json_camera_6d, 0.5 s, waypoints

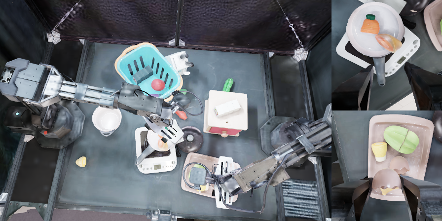R 175 249 777, -12 32 94, 16 -93 34, 38. L -16 83 777, 6 39 92, 73 61 -31, 43. Camera 923, 2 -34 -94
{"right": {"position": [0.175, 0.249, 0.777], "rotation": [-0.980, -0.189, -0.056, 0.160, -0.927, 0.339], "gripper": 0.038}, "left": {"position": [-0.016, 0.083, 0.777], "rotation": [0.677, -0.693, 0.249, 0.734, 0.606, -0.307], "gripper": 0.043}}

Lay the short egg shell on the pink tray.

{"right": {"position": [0.189, 0.289, 0.817], "rotation": [-0.985, -0.165, 0.038, 0.169, -0.927, 0.334], "gripper": 0.000}, "left": {"position": [-0.022, 0.095, 0.811], "rotation": [0.697, -0.668, 0.261, 0.717, 0.655, -0.239], "gripper": 0.042}}
